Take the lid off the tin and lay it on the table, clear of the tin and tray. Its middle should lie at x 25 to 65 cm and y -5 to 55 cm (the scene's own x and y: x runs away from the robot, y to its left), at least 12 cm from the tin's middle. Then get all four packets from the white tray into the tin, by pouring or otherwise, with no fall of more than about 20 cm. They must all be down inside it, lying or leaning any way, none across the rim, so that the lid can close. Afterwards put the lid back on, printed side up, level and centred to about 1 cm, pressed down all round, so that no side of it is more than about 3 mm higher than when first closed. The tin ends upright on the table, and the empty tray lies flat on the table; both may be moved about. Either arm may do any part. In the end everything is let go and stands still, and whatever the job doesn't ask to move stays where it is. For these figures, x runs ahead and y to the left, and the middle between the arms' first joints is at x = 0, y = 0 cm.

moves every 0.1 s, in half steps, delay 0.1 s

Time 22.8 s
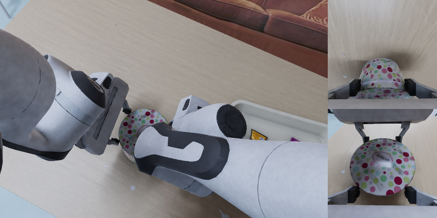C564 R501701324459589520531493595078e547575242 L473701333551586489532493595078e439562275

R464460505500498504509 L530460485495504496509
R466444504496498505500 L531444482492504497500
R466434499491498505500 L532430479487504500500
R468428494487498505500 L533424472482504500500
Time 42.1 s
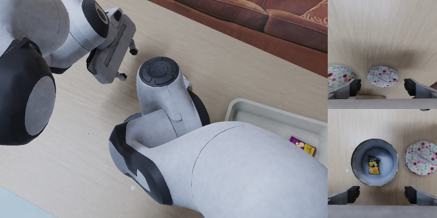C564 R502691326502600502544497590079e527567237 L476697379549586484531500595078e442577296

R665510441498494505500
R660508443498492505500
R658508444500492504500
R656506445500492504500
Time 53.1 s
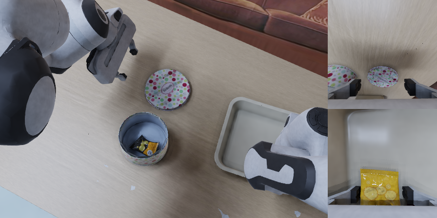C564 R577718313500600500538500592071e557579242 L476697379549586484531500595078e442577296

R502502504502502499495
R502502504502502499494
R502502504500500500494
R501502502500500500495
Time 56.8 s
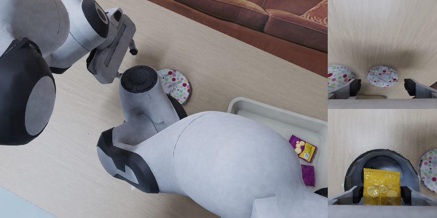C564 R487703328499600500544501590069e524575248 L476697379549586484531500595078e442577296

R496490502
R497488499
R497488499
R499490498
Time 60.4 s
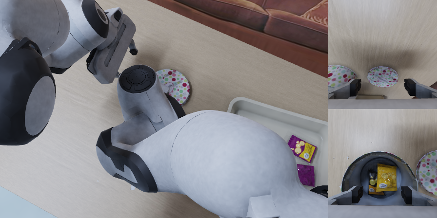C564 R486702329499600501544499590067e524575247 L476697379549586484531500595078e442577296

R532414488
R562428482
R615462475494498501500
R654492471492496502500
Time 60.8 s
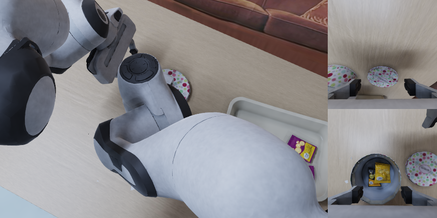C564 R491691330501600504545496589067e525570242 L476697379549586484531500595078e442577296

R676508471490496503500
R682512475493498504500
R677510477496498505500
R672508480498496505500
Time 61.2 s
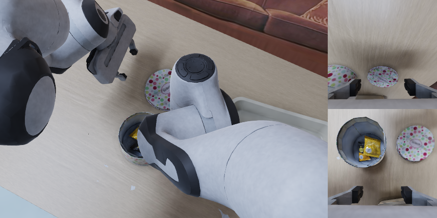C564 R518692328502600501546498589067e532568238 L476697379549586484531500595078e442577296

R668508482499496507500
R666508483501496506500
R667510485501496506500
R666512487501496506500
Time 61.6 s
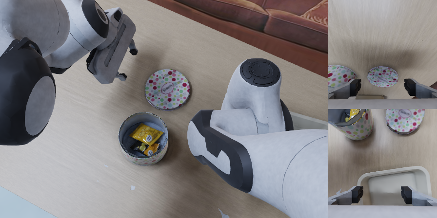C564 R546693326502600500546499589067e540568235 L476697379549586484531500595078e442577296

R667514493501496506500
R668516500501496506500
R669524506499496507500
R670534508500496509500
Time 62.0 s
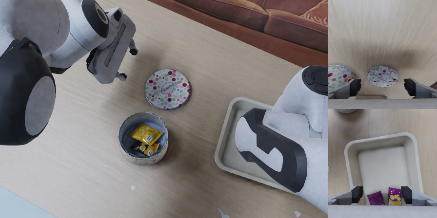C564 R573692322504600501547497588067e548569234 L476697379549586484531500595078e442577296

R637560509498496510500
R605584512496496511500
R555574515496496511500
R522556518497496508500
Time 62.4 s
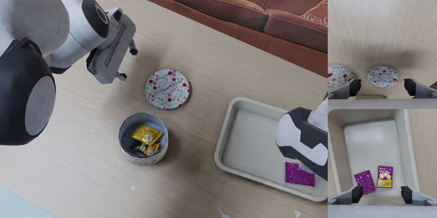C564 R594698321503600501547498588067e556574236 L476697379549586484531500595078e442577296

R506532520499496507500
R504516516501494506500
R503510514500494504500
R502510513500494504500
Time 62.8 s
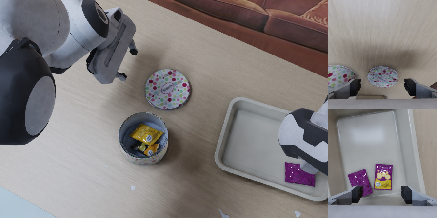C564 R596702322502600500547499588067e559577238 L476697379549586484531500595078e442577296

R499510512500496504500
R499512512500496504500
R498512510500496504500
R500512509500496504500
R500512509500496504500
R500512509500496504500
R500512509500496504500
R500512509500496504500
R500512509500496504500
R500510509
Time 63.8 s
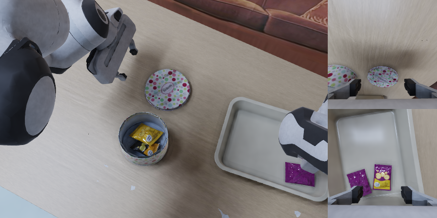C564 R596703322502600500546499589067e560578239 L476697379549586484531500595078e442577296

R500506504
hold
hold
hold
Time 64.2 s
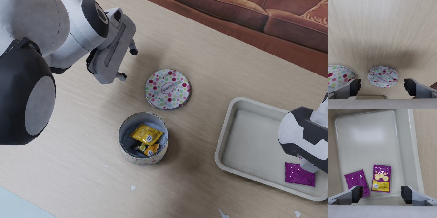C564 R596704323501600500545499589067e560579239 L476697379549586484531500595078e442577296

hold
R490500507500508504500
R482500514499516503500
R488526515499514503500
R493548513498512501500
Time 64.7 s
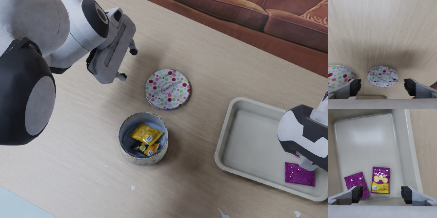C564 R595704324500600501547499588067e560579240 L476697379549586484531500595078e442577296

R496562511498508501500
R500550509499506498500
R503544510501506497500
R505536509502506495500
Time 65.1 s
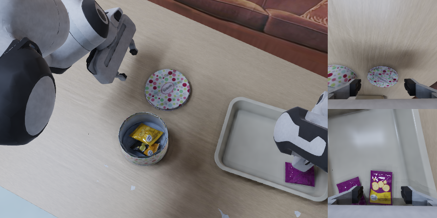C564 R594711325497600500549502587067e562583243 L476697379549586484531500595078e442577296

R505532509502506495500
R505530506501504493500
R505526506501504493500
R505524504501504493500
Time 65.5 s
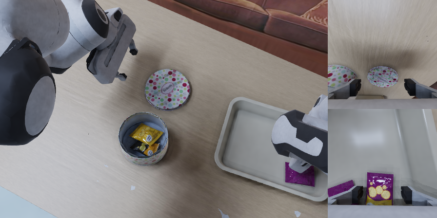C564 R594715325496600500550502587067e564586244 L476697379549586484531500595078e442577296

R505522504501504493500
R505522504501504493500
R505520504501504493500
R505518504501504493500
